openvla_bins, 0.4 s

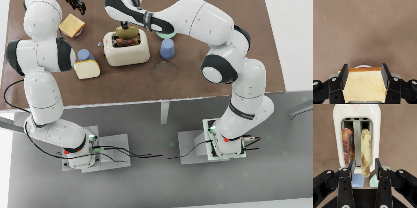R -145 -377 1039, 1 28 96, -14 -95 28, 40. L -435 -525 1247, 1 28 96, 81 57 -18, 60. Camera 1145, -1 -27 -96

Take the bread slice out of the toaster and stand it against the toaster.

129 134 147 128 128 128 117 128 128 128 128 128 128 175
